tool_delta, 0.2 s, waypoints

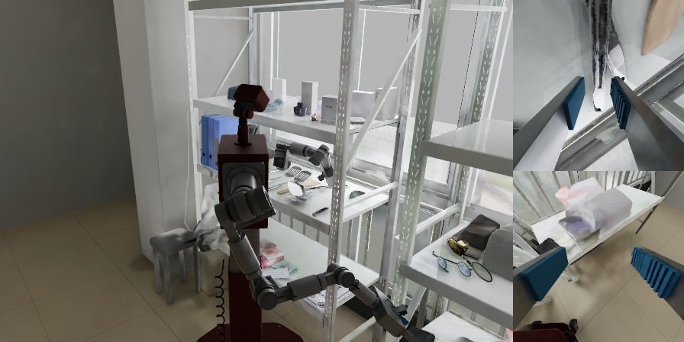R 501 931 1015, 74 67 0, 1 -2 -100, 74. L 396 786 1945, 23 82 52, -23 -48 85, 30. Base. Head 50 46. Camera 825, 0 34 94, 100 0 0

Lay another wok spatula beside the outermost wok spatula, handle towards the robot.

R500500500500500500500 L503502502500500500499 E500500
